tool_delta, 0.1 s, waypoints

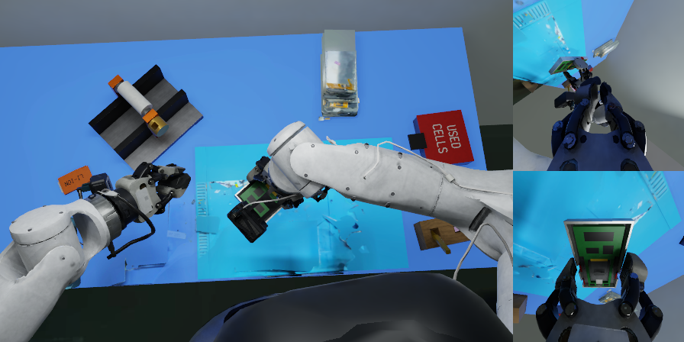R 31 944 207, -18 98 1, -68 -13 72, 82. L -135 807 207, 61 54 58, -18 -62 77, 0. Camera 1005, 0 97 25, 100 0 0

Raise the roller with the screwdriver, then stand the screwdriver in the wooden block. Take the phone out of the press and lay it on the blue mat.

R497493508508497498459 L500495501500500510500
